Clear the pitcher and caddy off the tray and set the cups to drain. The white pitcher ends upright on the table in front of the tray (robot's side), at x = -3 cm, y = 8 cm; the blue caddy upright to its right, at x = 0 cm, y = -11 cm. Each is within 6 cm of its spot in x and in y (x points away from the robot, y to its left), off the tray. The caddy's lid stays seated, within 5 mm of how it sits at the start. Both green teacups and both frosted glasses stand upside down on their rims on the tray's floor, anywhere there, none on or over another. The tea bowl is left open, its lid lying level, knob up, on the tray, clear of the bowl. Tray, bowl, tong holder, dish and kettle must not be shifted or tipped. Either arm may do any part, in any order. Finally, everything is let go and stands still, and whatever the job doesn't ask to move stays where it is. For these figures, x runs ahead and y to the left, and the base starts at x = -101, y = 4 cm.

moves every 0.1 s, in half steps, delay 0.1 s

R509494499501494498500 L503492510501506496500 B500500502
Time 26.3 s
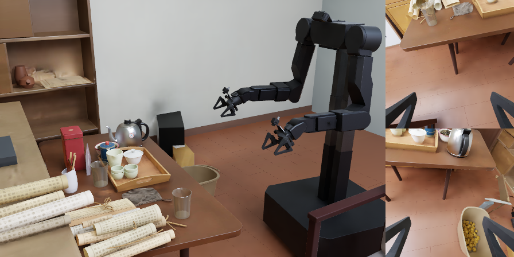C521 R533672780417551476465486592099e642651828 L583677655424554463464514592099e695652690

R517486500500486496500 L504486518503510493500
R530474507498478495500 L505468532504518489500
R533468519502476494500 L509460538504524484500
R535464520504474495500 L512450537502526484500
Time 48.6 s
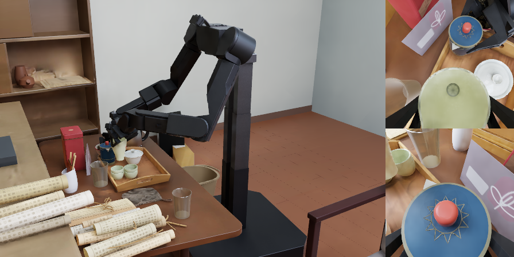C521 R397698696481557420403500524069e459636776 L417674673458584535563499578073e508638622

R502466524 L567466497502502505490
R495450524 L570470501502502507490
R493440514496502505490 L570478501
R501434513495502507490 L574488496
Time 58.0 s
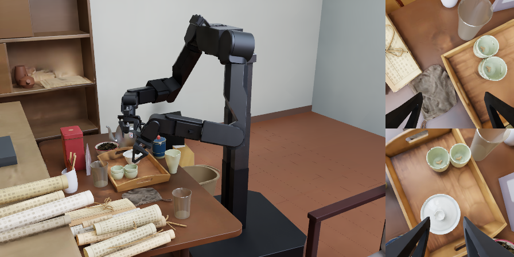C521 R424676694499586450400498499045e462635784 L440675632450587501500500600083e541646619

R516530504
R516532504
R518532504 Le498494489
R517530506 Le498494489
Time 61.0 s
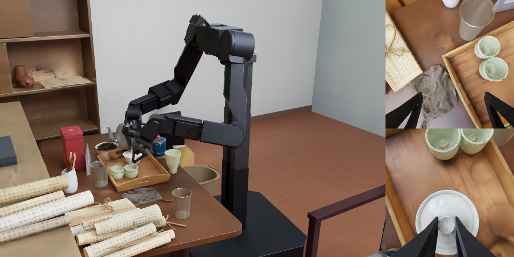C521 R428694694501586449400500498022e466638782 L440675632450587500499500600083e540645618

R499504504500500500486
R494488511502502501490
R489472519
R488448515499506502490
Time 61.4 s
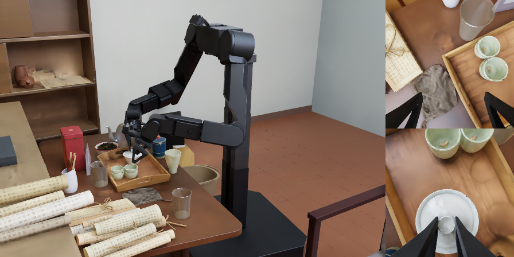C521 R429694694502587451400501498022e466638782 L440675632450587500499500600083e540645618

R484430513498508506490
R501420481495520507490
R520420452492532504490
R549436426489526502490
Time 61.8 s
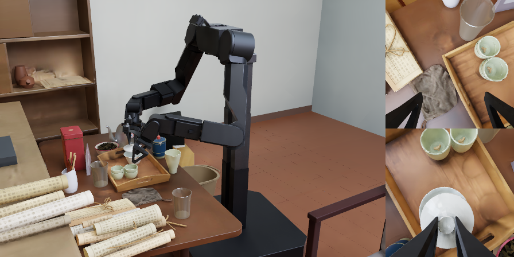C521 R428685695495589455401500511022e469639783 L440675632450587500499500600083e540645618

R558448413489518502490
R540460438492514504490
R537468446495514502490
R542476445497516503490
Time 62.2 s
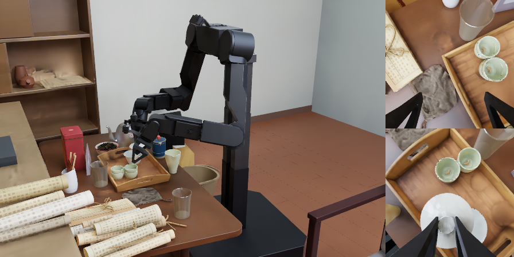C521 R437678683487588454404500527022e479647774 L440675632450587500500500600083e540645618

R548474435494512500490
R550480435494516500490
R539486442495524502490
R540508455494520498490
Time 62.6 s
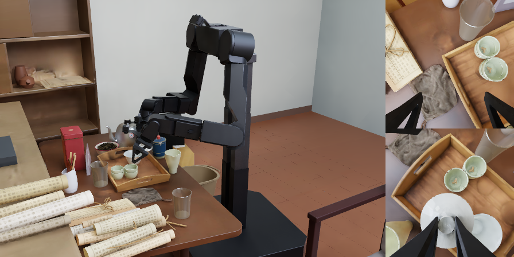C521 R444677673479588456408499540022e487651764 L440675632450587500500500600083e540645618

R528524472494516498490
R503536499497510501490
R496540509
R494532511
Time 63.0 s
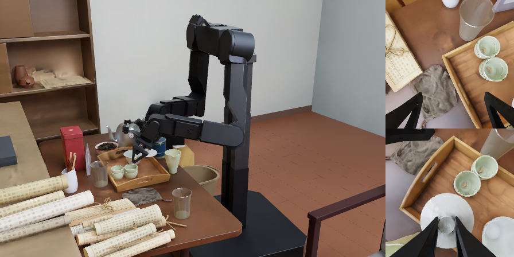C521 R449681668476586455413501548022e495654759 L440675632450587500499500600083e540645618

R492524510
R493518512
R493518514e488496515
R491516514e486496514
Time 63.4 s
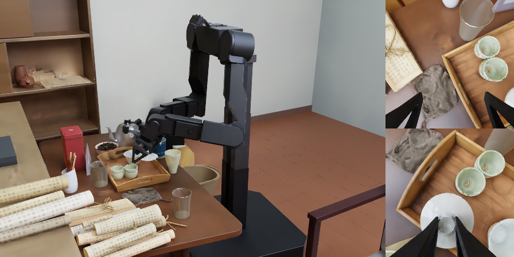C521 R449685668476586455413502549022e496654759 L440675632450587500499500600083e540645618

R487518517
R487514512
R488512510
R488508510
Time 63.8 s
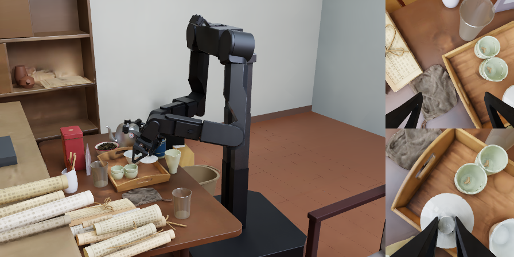C521 R449688669476586455413501549022e495654761 L440675632450587500499500600083e540645618

R489502511
R490498509
R488498508
R488498508
R488498508
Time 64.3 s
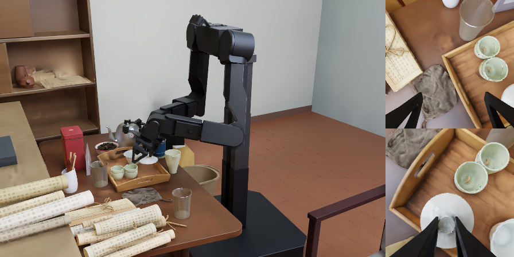C521 R449689669476587456413501549022e495653761 L440675632450587500499500600083e540645618

R492496505
R494496500
R496496499
R496496499
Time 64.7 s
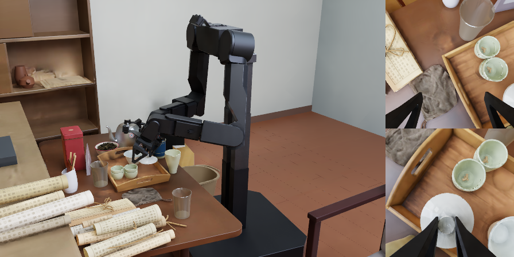C521 R448690670476587456413500549022e495653762 L440675632450587500499500600083e540645618

R496496499
R496496499
R496496500
R496496500
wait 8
R497508503
R495518507
R491528514
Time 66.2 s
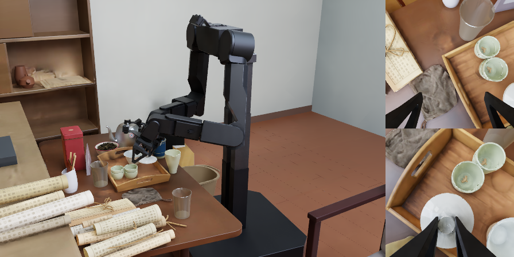C521 R448689670475586455413500549022e494653762 L440675632450587500499500600083e540645618

R491536518
R494538517
R495540513
R496542509
